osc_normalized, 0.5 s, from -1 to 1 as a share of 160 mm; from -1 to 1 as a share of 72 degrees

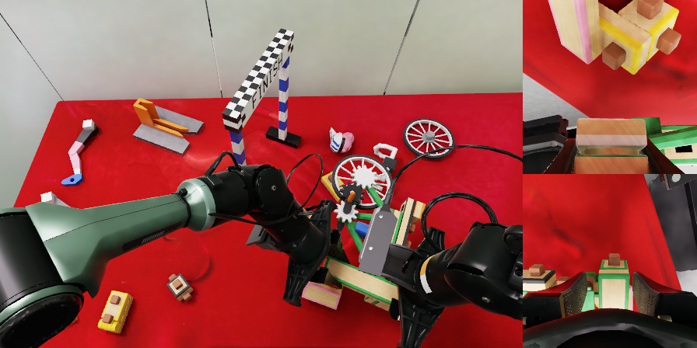R 143 -192 134, 11 3 -99, -91 41 -9, 47. L 181 -101 123, -24 -60 -77, 91 -41 4, 31. Camera 13 -3 693, 52 3 -85, -1 -100 -4

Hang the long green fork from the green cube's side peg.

[-0.005, 0.003, 0.109, 0.003, 0.001, -0.005, 0.02, 0.005, -0.001, -0.005, 0.000, 0.000, 0.000, 1.00]
